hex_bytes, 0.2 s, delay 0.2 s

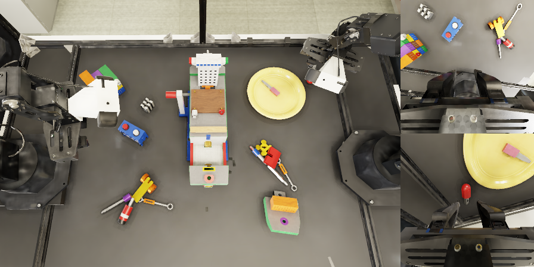R 341 616 407, 4 98 18, -92 -3 39, 40. L -255 501 163, 1 100 0, 20 0 -98, 39. Camera 684, -1 95 32, 100 1 0

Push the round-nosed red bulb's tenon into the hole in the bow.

8047FC8088008008005F2800800800800800800655
